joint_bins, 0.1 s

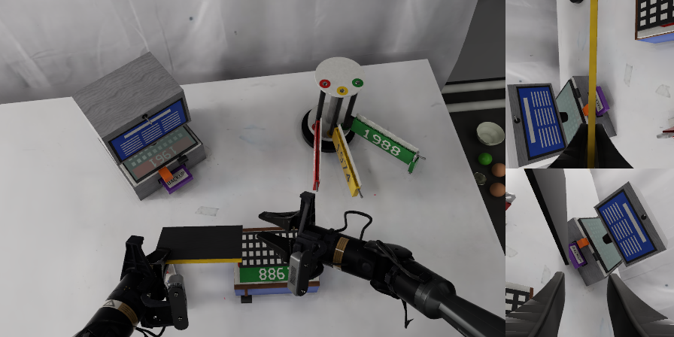R joints 29 79 -33 -57 -34 -7, 274 -31 217, 52 80 -30, 67 -16 73, 31. L joints -41 51 -35 30 29 40, 237 149 235, 76 -33 -57, -58 6 -81, 4. Camera 3 7 944, 47 -3 -88, -11 -99 -2

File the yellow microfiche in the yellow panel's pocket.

127 126 131 124 119 124 82 128 128 128 127 128 130 0
